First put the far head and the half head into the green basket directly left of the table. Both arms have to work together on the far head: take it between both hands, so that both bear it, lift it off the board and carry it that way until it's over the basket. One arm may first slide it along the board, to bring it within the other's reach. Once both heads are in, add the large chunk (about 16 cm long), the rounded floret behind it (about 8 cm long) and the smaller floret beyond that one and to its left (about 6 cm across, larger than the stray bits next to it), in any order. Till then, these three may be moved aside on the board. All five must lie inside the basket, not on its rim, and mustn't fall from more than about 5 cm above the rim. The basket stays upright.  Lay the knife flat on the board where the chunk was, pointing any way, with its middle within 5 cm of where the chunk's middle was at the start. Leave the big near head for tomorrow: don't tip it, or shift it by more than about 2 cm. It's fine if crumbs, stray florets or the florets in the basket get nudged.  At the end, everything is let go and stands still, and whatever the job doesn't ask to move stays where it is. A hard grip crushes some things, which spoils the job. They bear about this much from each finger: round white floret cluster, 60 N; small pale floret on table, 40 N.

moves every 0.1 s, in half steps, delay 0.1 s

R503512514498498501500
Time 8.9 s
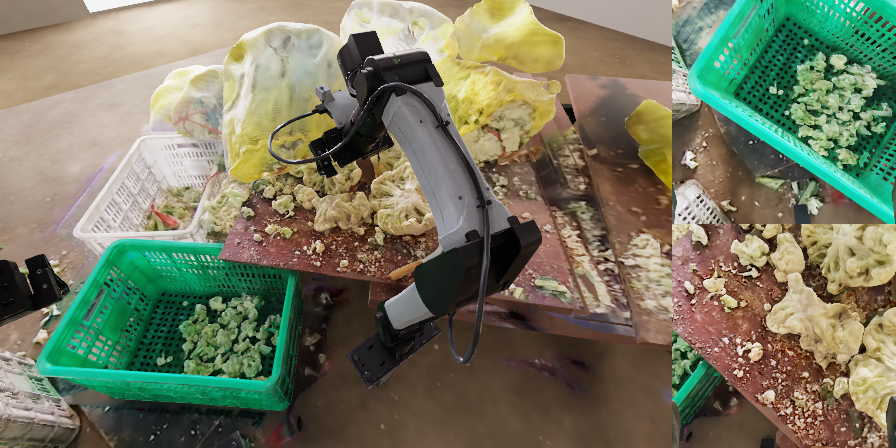C551 R502600368472586542583500556099 L389602294477589538585499553099

R508524527
R514548557492492503500
R515568577489488504500
R515584601488482507500
R512590609490478508500
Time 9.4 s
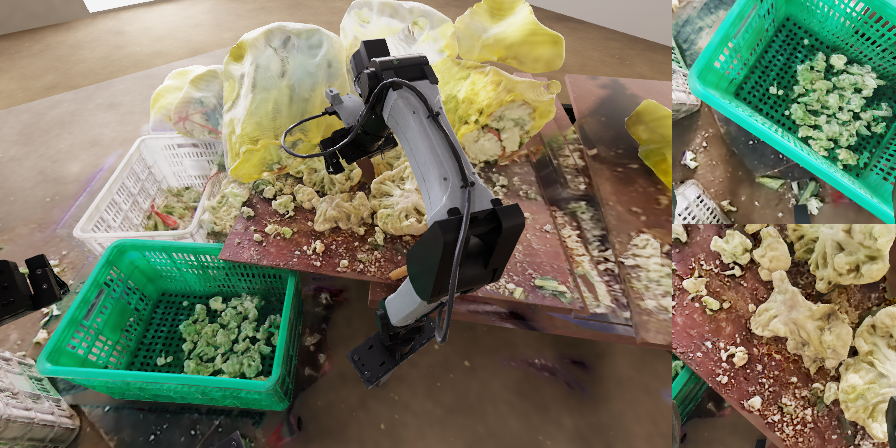C551 R506608377473588538584502555099 L389602294477589538585499553099

R511590613493476509500
R511588613493476511500
R511588613493476511500
R510582616498478511500
R505572602502480510500
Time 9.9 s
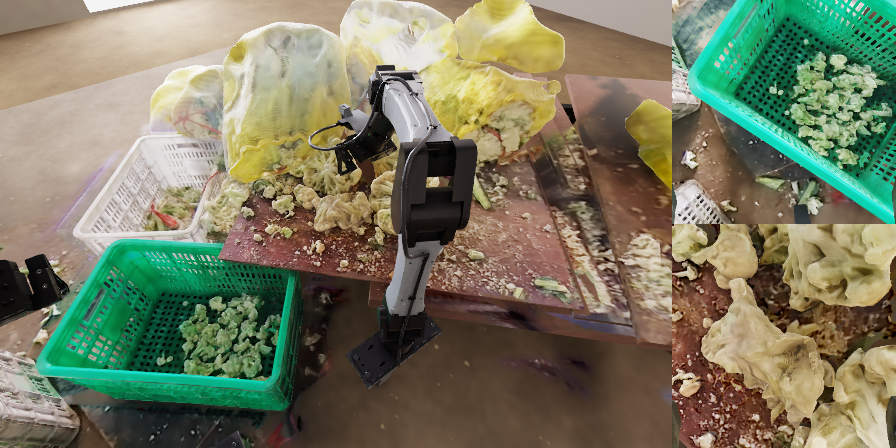C551 R512630400468591525579511560099 L389602294477589538585499553099

R502570587503484509500
R496552561505488507500
R493536545505492507500
R491514527505494507500
R491498516505496507500
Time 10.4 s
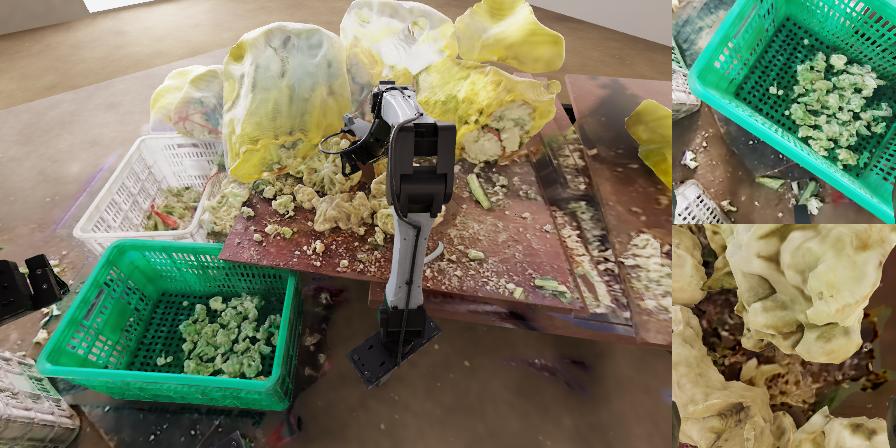C551 R514644414465591522575513565099 L389602294477589538585499553099

R493494509502496506500
R493494505502496506500
R494496502499496504500
R494498500499496504500
R496498499
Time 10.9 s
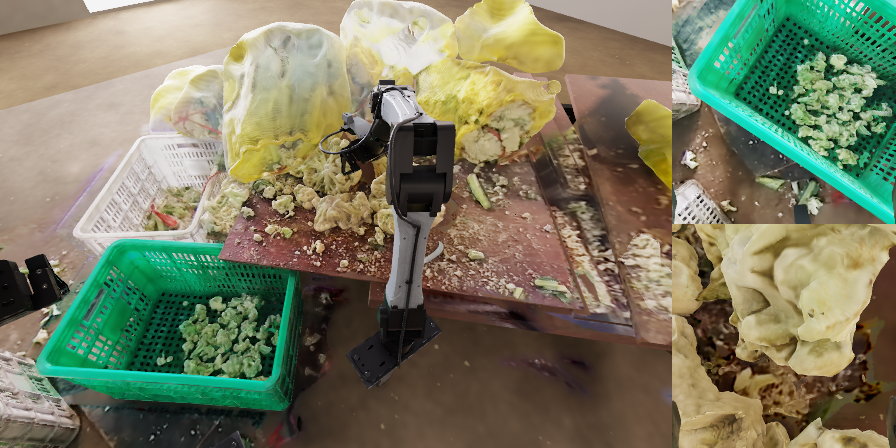C551 R514644416464590524574512566099 L389602294477589538585499553099

R497502497
R498504494
R499502496
R499502496
hold
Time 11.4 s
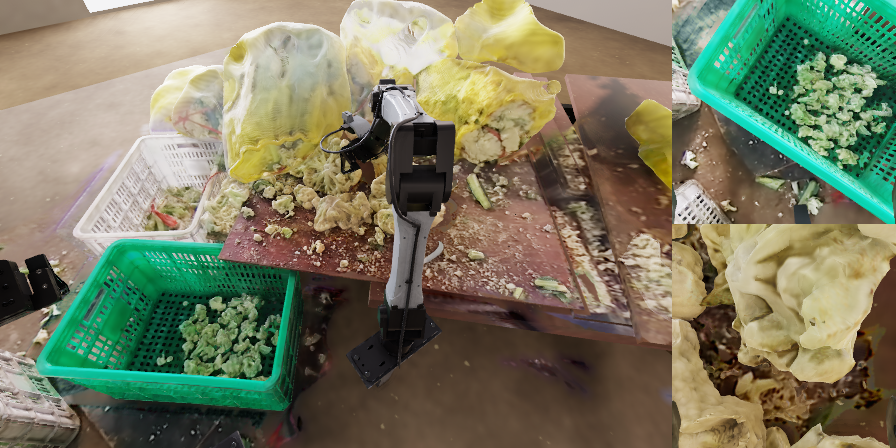C551 R513644416462589524573513567099 L389602294477589538585499553099

R495512508498504501500
R490522520
R481544530498506501500
R474560535500508500500
R467566533502506499500
R464570530504504499500
R474562522504506499500
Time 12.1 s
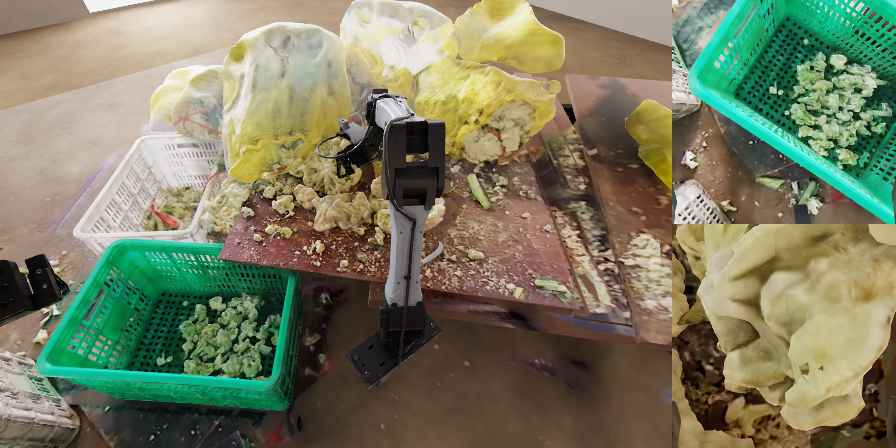C551 R510653420462590522574515565099 L389602294477589538585499553099

R483552519503506497500
R489538517503506497500
R491530516503506497500
R495522508503504497500
R497518503
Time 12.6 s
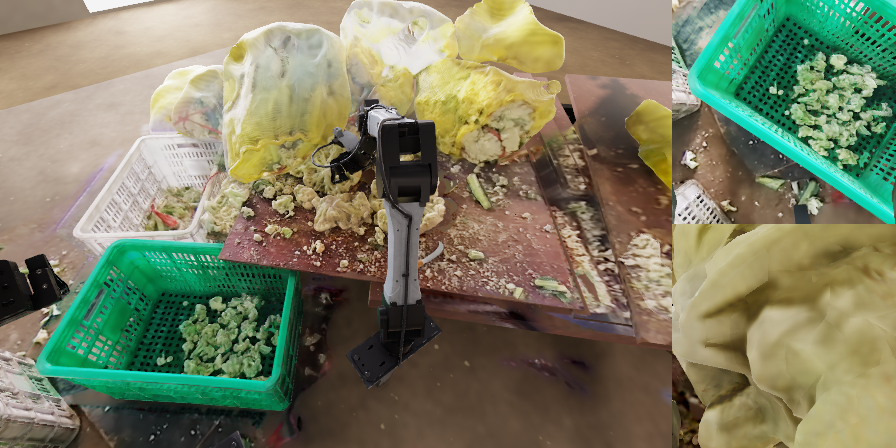C551 R506661423461589523574515565099 L389602294477589538585499553099

R498514501
R500512500
R499512498
R499512498
R499510498
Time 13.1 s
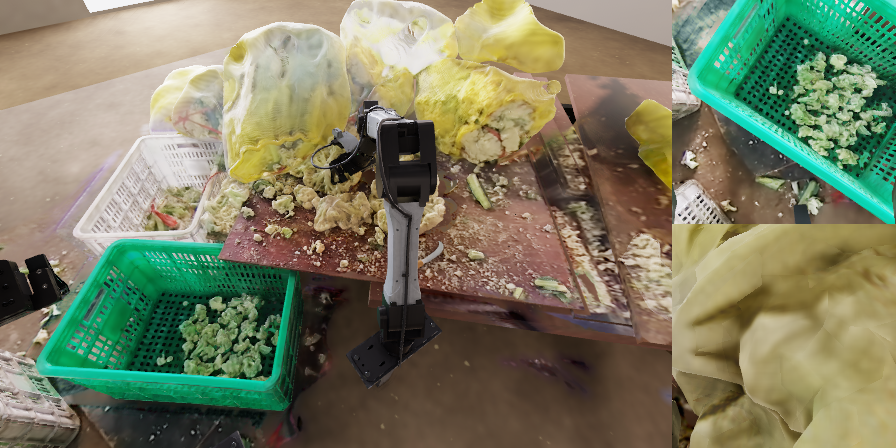C551 R506662424462589524575515565099 L389602294477589538585499553099

hold
hold
hold
hold
hold
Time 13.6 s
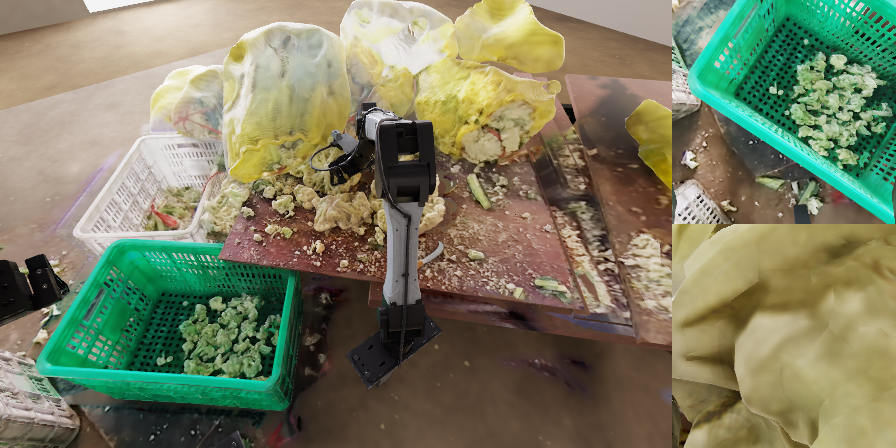C551 R506663424463590525576513564099 L389602294477589538585499553099

R499498498498500501460
R499498498498500501460
R502498499500500500460
R503498501500500500462
R503498501500500500462
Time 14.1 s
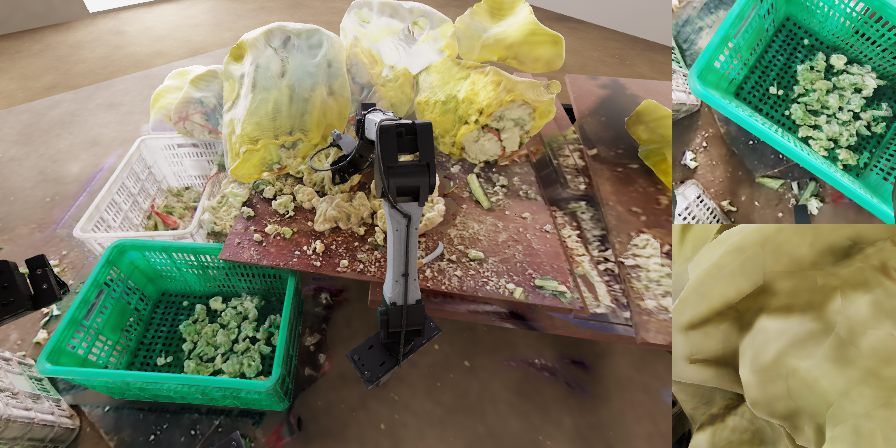C551 R506663423463590524576514564083 L389602294477589538585499553099

R502498499500500500462
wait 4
R500498483500510500490
R502498463500520500490
R499498443500538500490
R492496431497552499490
R475496430495568498490
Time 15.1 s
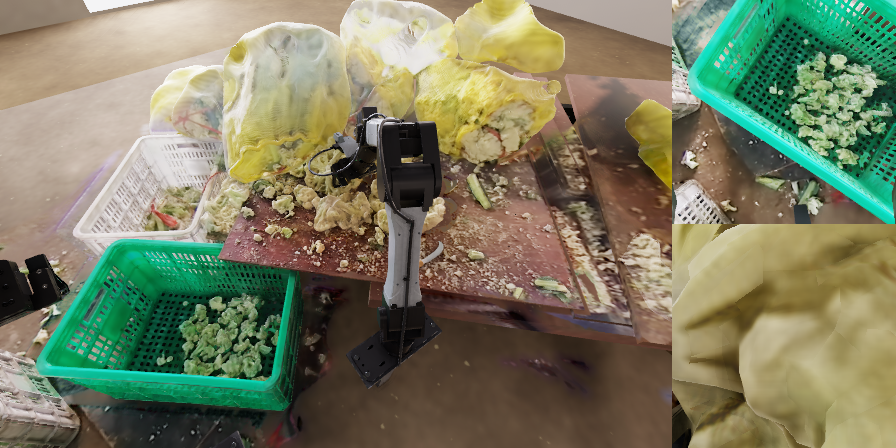C551 R506663419466589531583513555083 L389602294477589538585499553099

R459496440496582499490
R446496458498590501490
R436498464498594505490
R430500472500596506490
R430500483502598506490
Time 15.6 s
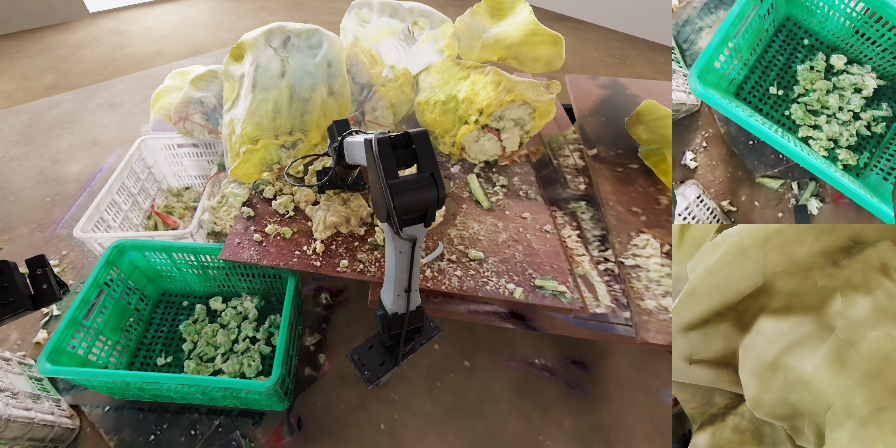C551 R498662408487591540599510510082 L389602294477589538585499553099

R429500487502598506490
R427500492503594508490
R426500490505582507490 L514506516503506501500
R433500484506574504490 L528514530508514504500
R443500478506558504490 L558526560515528507500
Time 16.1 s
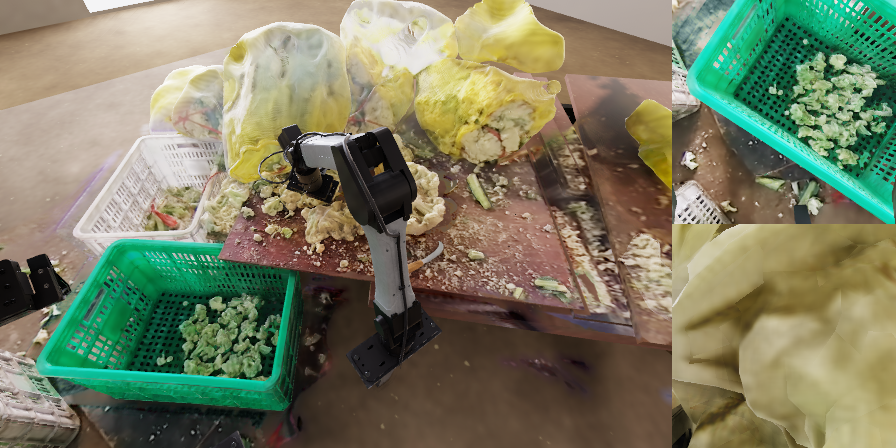C551 R482662406509590542591510460082 L390603295478590539586499551099

R448500474504546505490 L579528582523538511500
R462500478502530506490 L595526604533546514500
R476498485501518504490 L597524620538548516500
R486498490503510501517 L598524628542548515500
R489498493502504499517 L598520635544548516500
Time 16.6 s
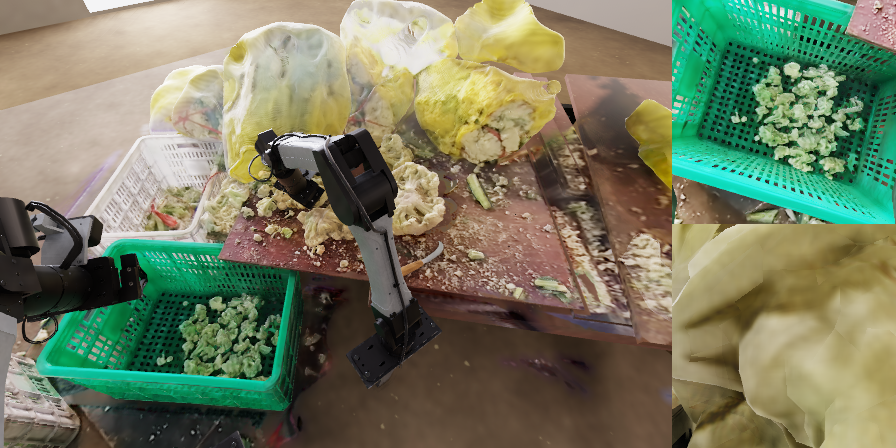C551 R475663404516590541579513441083 L409615310489585551598500522099

R489498493502502499515 L597516637546548515500
R498500494 L595514640548550515500
R500482487 L597516644548550515500
R497462480 L601522644545554513500
R518442481502490510500 L609518643545558513500
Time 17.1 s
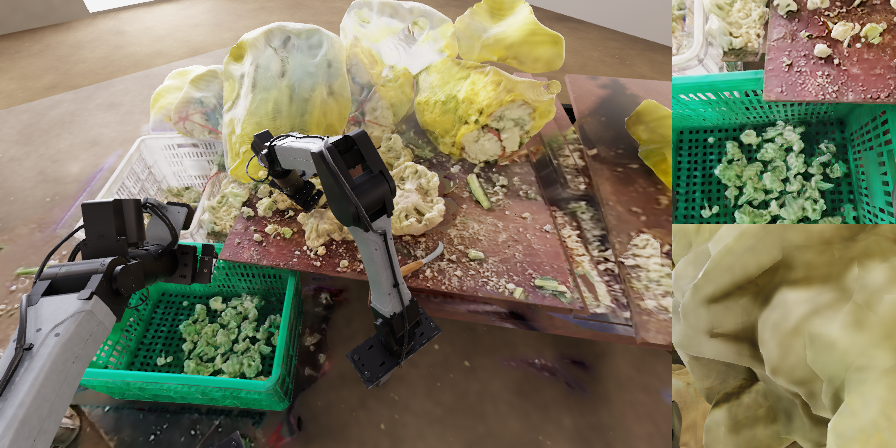C551 R473662403516590541579514440097 L430627333504574567599506487099

R544424486504478522500 L613514642547560513500
R571420502508466540500 L612512640547556513500
R584426521509456550500 L611516636544552510500
R571450544514448557500 L601514633539544507500
R551466554517438560500 L594504636538536505500
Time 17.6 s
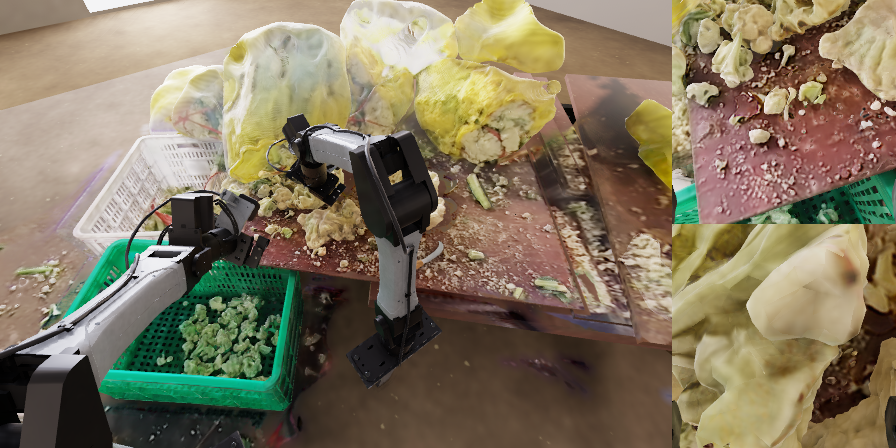C551 R487651400496591540580527447098 L450642356524565572589516456099

R539480560519434559500 L584496638537526503500
R530480566522432560500 L579500631532520501500
R514480557524438553500 L572510623523514500500
R499484549523444545500 L565518615516508498500
R484474533522458532500 L550512592515504499500
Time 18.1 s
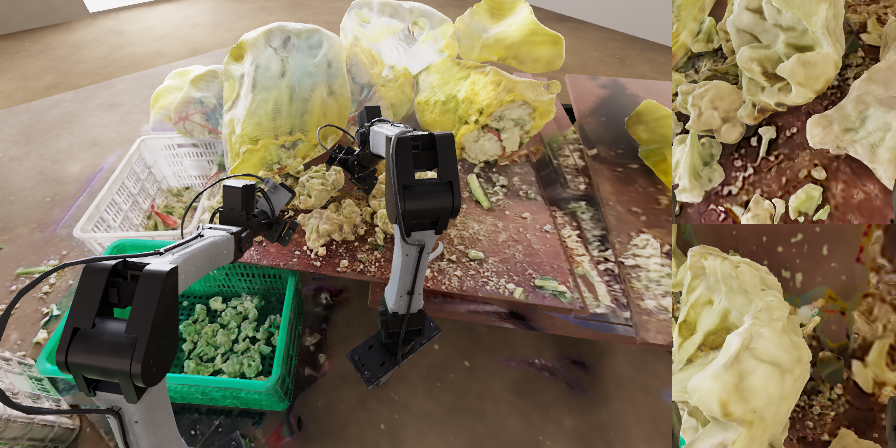C551 R503652410457583536577554467098 L465651380533557575581523447099

R480470522520470520500 L537508572512502498500
R481472513517480513500 L520496544510500498500
R487476511516486509500 L511486530508500499500
R491482512513490506500 L507480519508500499500
R493482511513490506500 L508482516508500497500
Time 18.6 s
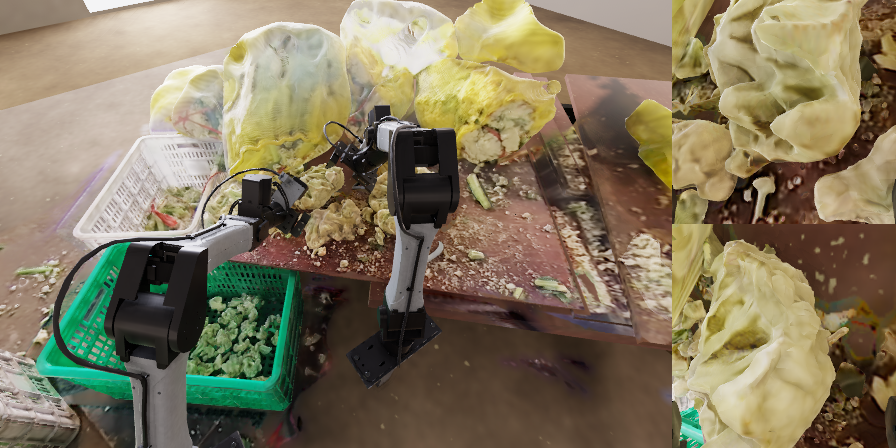C551 R501651412445577534575563478098 L470655390534555576580525446099

R496484512512494504500 L507486514506500498500
R498486511510496503500 L507486514506500498500
R498490511507498502500 L507488512506500498500
R500492506 L507494508
R499496504 L503500503
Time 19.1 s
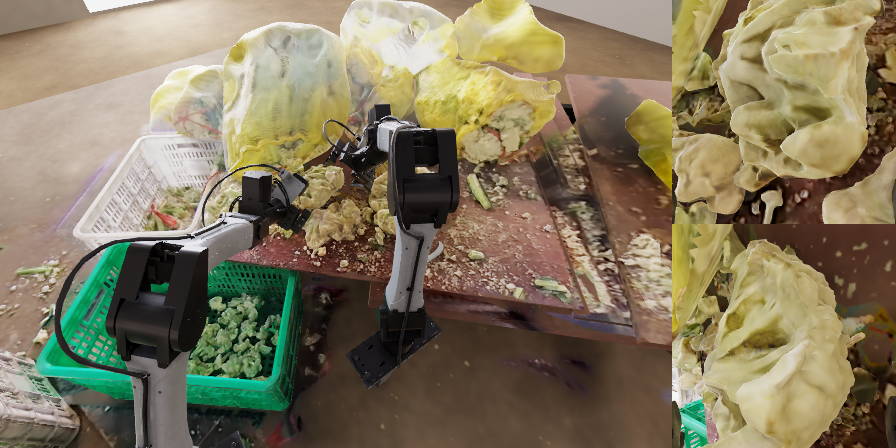C551 R500649413442574535574565484098 L470653391535553577580526446099

hold
hold
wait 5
R496512501499494498500 L512506510500496500500
R490522502499486498500 L525512521500494500500
R479538507499484498500 L534526541500494500500
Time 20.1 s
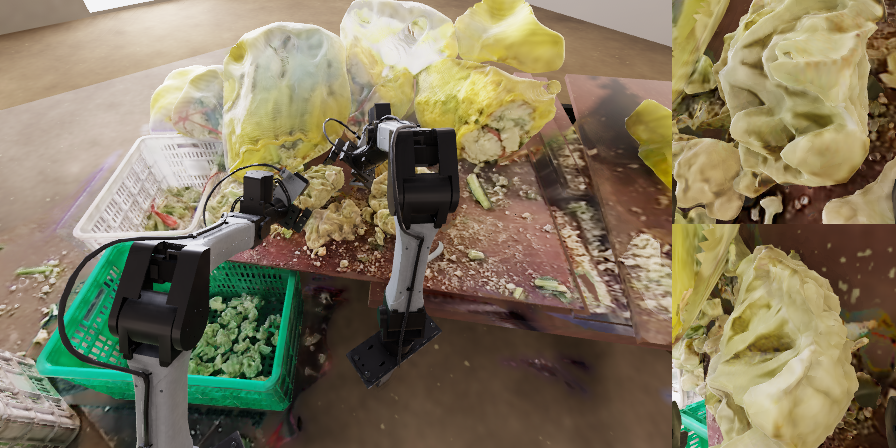C551 R500649414442573535574566486098 L471653393534552578581526447099

R469552507498486501500 L538540552
R468548505498492501500 L530548547
R466536506500494500500 L528556530492500501500
R474526505 L523558511488500502500
R481526505 L520558503486500503500
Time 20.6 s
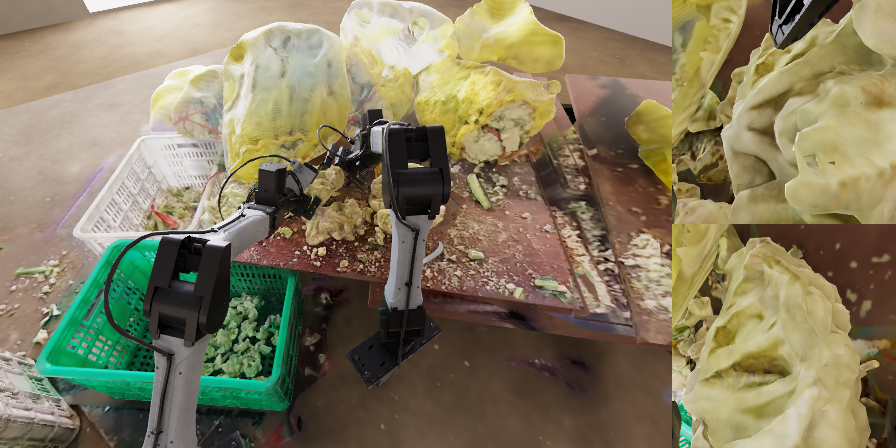C551 R496655416440574532575565491098 L476654404533547582583527451099

R490524502 L515558495487500505500
R493522498 L513556489485502505500
R495516498 L514556484485502505500
R496516495 L513556483485502505500
R496516495 L511556483485502505500
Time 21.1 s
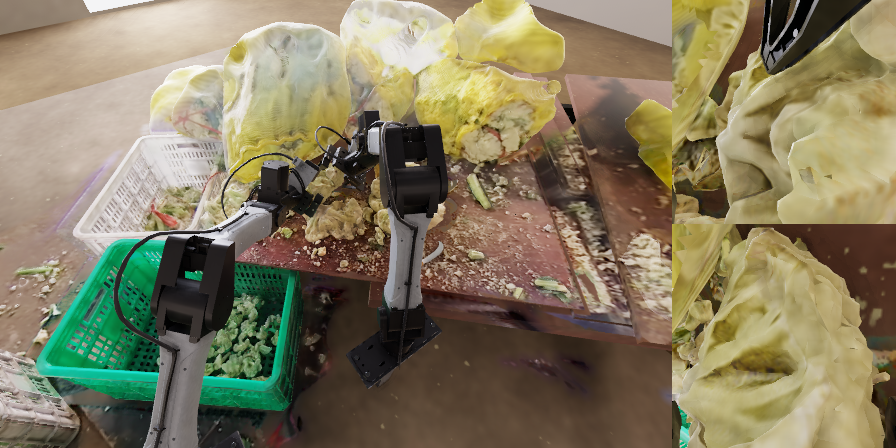C551 R495656417440573533575566491098 L477654406533547582583527452099

R496516495 L511554483485502505500
R498516494 L511554483485502505500
R498514494 L510552481487502505500
R501508496 L508550482486502503500
R501506496 L508550482486502503500
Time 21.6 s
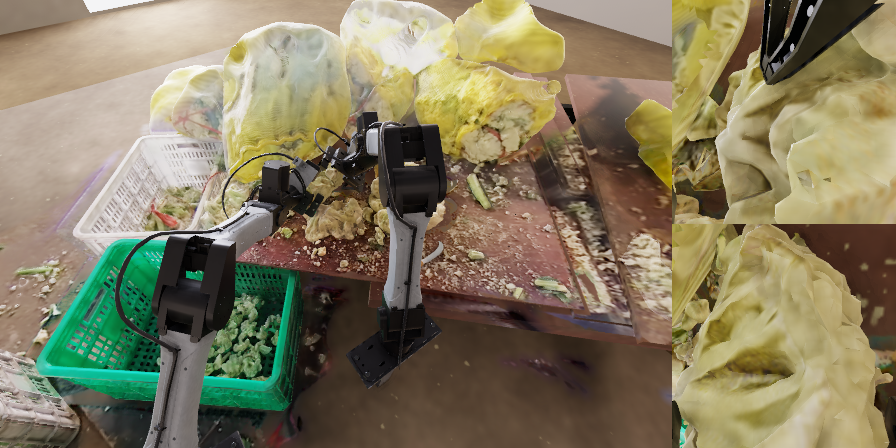C551 R494657417440573532575565491098 L477655407532547582583528452099

R502506495 L510550481486504503500
R502506495 L510550481486504503500
R502504495 L510550481486504503500
R502504495 L510550481486502503500
R502504495 L508550482486502503500
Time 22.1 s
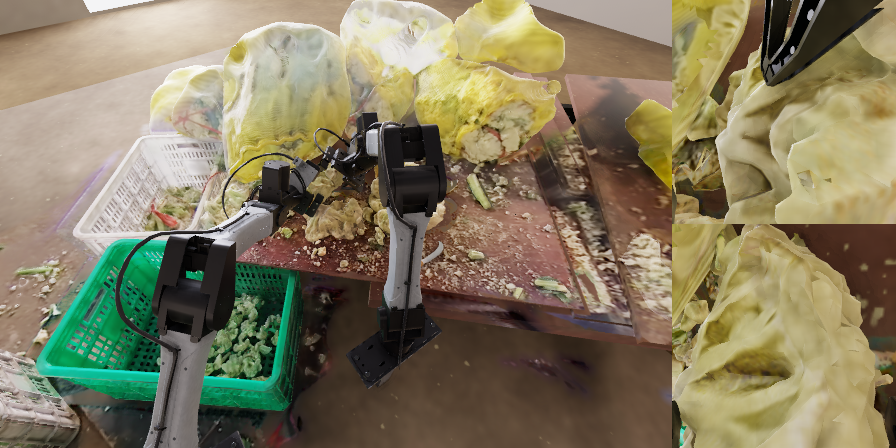C551 R494658417440573532575565491098 L477655407531547583583528452099

R502504495 L508550482486502503500
R501504496 L508550482486504503500
R501504496 L508550482486504503500
R501502496 L508548482486504503500
R501504496 L508550482486504503500
R501502496 L508550482486502503500
R501502497 L508548482487502505500
R501502497 L508548482487502505500
R500500500 L500500500500500500500
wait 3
L495492481
L487482464
L475470432
L464456407494502502500
L458474413477516500460
L458496430463530497460
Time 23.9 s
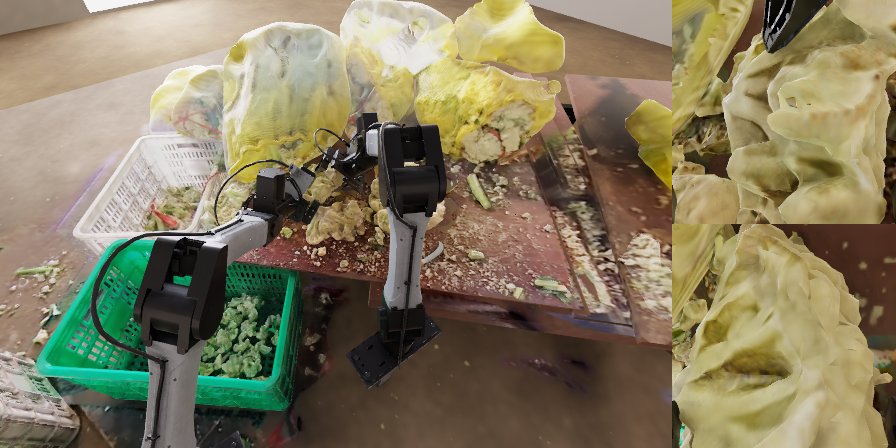C551 R494658417440574532575565490098 L474655398530549582584527453090

L456506454457538494460
L444494469459540492460
L466502489471534491460
L494530489478528493477
L512548493487518494492
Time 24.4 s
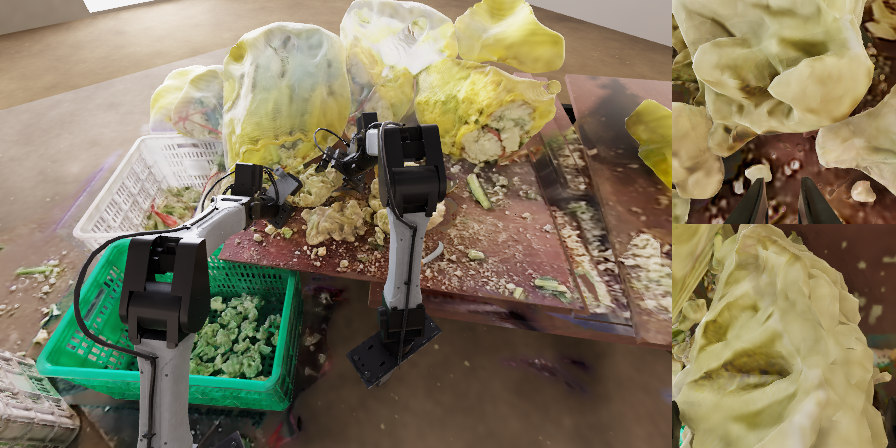C551 R494658417441574532575565490098 L467662391544568559575509434013

L527542503498514494500
L532506507509508495500
L532490501511506496500
L535490479509502495500
L538490463505500496500
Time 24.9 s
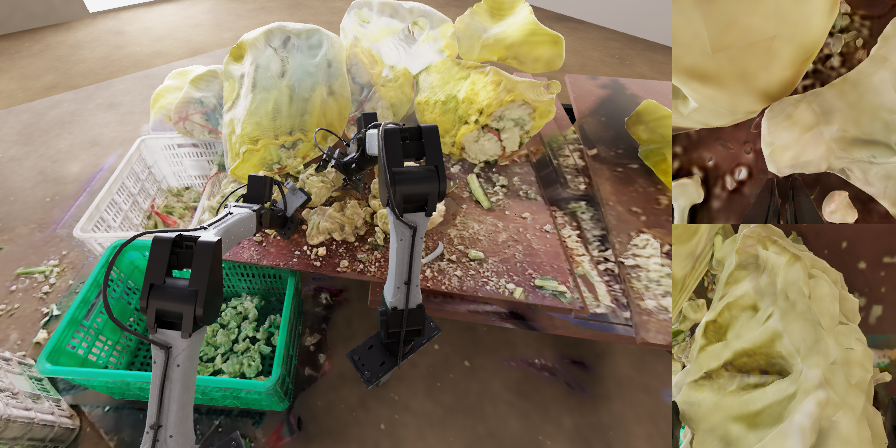C551 R494658417441574532575565490098 L473673390548570552570505429007

L545490443
L556488433
L560490425495504498500
L558488426492504496500
L548488432492502496500
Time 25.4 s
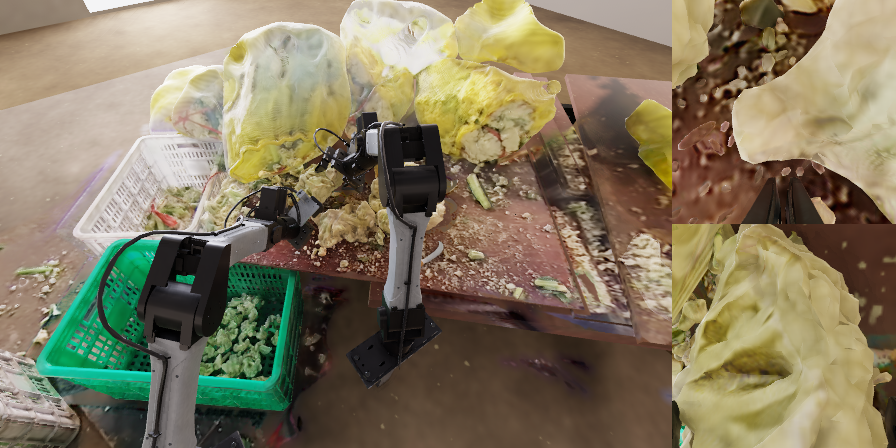C551 R494658417440574532575565490098 L482673383548567556570509429007

L539488437492500496500
L522488454495500498500
L509488467493500498500
L492472473492502496515
L481458471492502496515
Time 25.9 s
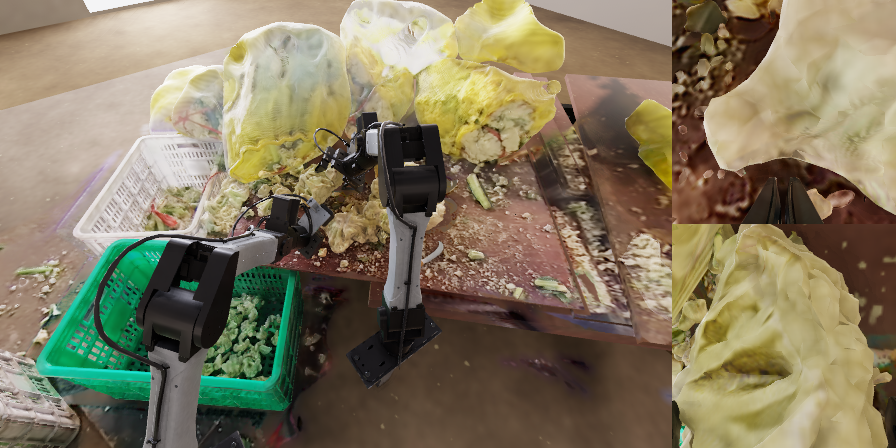C551 R494658417440574532575565490098 L487673377547567557571509430009

L463430469492504496539
L449404470494504496531
L434382494509494497540
L425360521527484499526
L429352549547472500530
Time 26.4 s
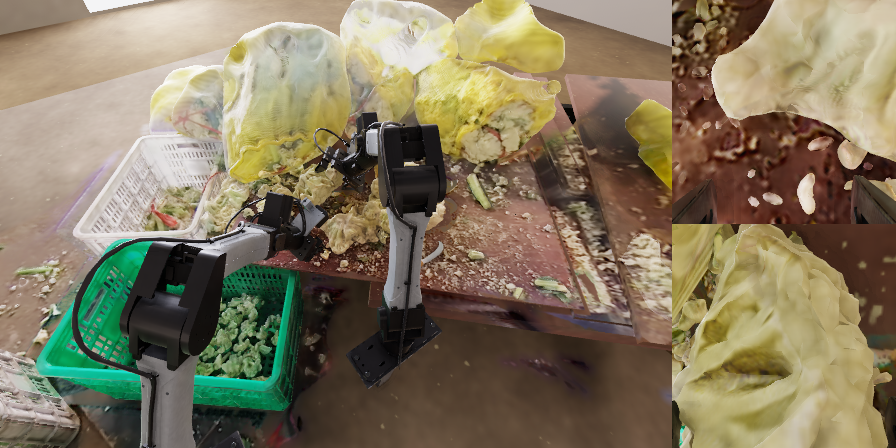C551 R494658417440574532575565490098 L482669372546573551571504430068

L435350568559464504518
L449368589559466504516
L455378606556468501508
L470392600546476498505
L481412594537484495500
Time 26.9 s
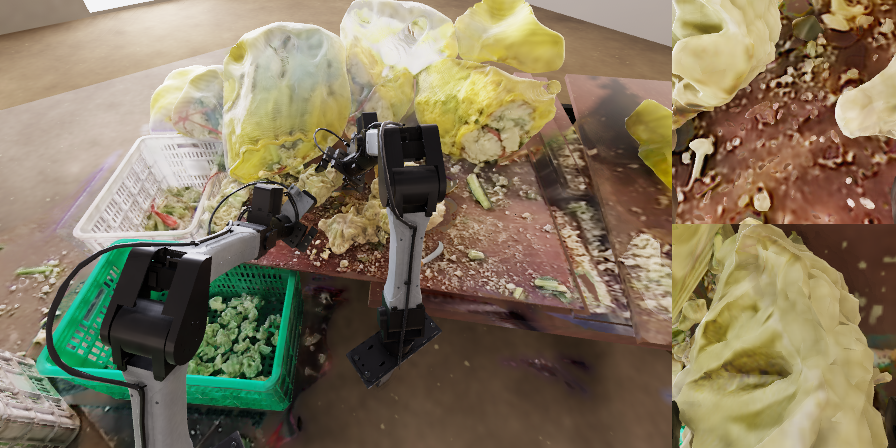C551 R494658417440574532575565490098 L474660381533564570580520444098

L483430564526490495500
L485434542521492494500
L483428530521494494500
L484424527521494494500
L484424527521496494500
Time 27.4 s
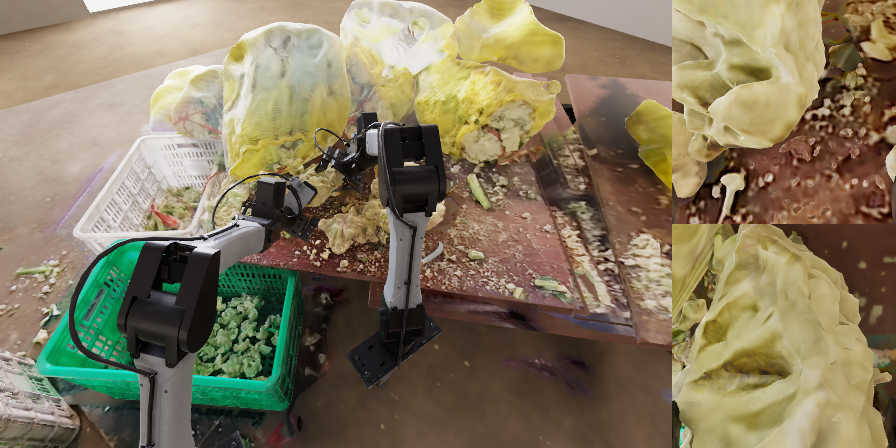C551 R494658417440574532575565490098 L474660388530561574582524448098

L486424526521496494500
L487428524519496495500
L492436518517498494500
L491448512513498495500
L492458507509498497500
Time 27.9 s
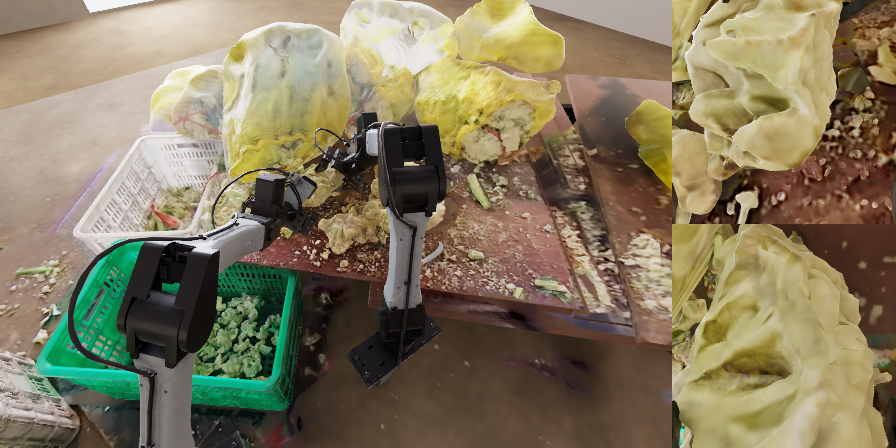C551 R494658417440574532575565490098 L474655390530556577583525450098

L495470504
L500486500
hold
L501506497
L501508497
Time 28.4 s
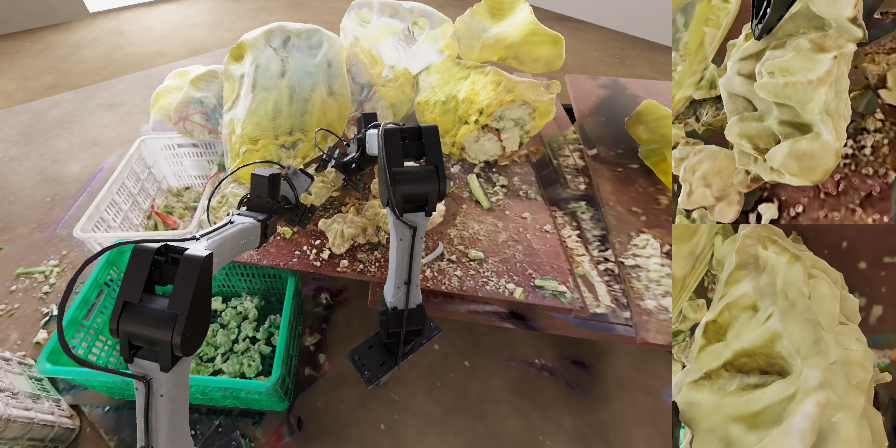C551 R494658417440574532575565490098 L473650392530552580583526452098

L501506497
L501508497
L501506497
L501506497
L501506497
L501506497
L501506497
R501502502 L504520511496502501500
R497502503 L505534526496504501500
R498502507 L517552551
R496502508 L521584565494504502500
R495502510 L520604556489504504500
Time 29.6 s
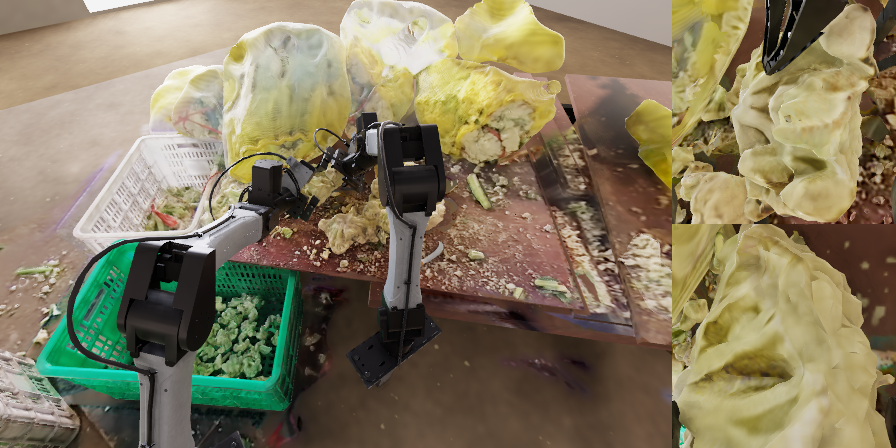C551 R493658417440573531575566490098 L475647398531548582583527452098

R495500510 L519602542487504505500
R495500510 L516578526489502504500
R497500510 L512558521492502503500
R499498509 L508548510492502503500
R500498506 L503550503492502503500
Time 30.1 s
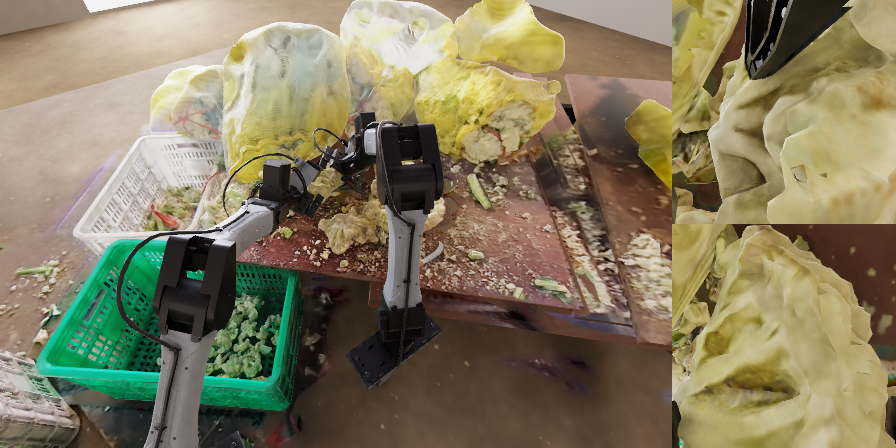C551 R493659419439573531575566491098 L477656406532550581583526451098

R500496506 L501552497492500503500
R502496506 L501552497492500503500
R500494506 L501552497492500503500
R501496504 L501552497492500503500
R499496504 L502546499495500504500
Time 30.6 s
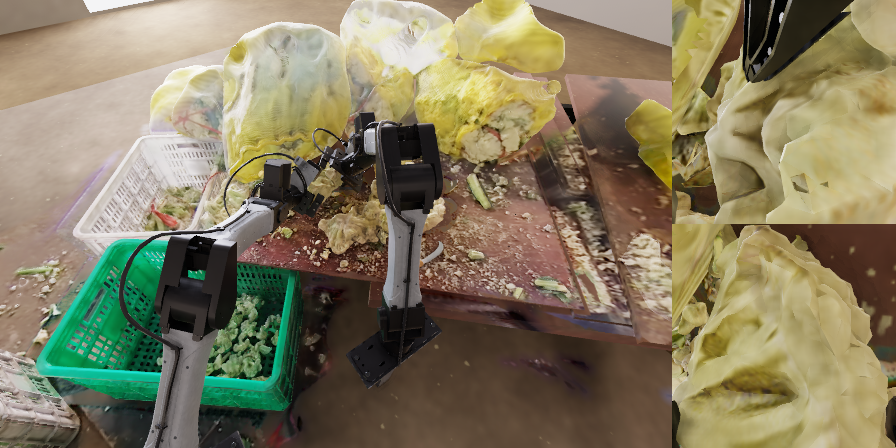C551 R492659419440574530575565490098 L477657407532551580583526451098

R501496504 L502530499
R501496504 L502508499
R501496504 L503494501
R501496504 L501492502
R501494504 L502494499
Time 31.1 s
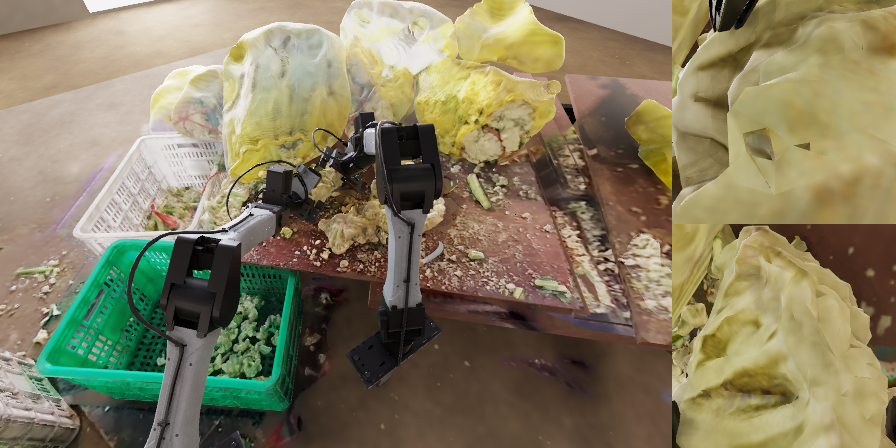C551 R492659419440574531575565490098 L477663406531554578583525450098

R501496504
R501496504
R501496504
R501496504
R501496504501500502460 L499500498498500501460
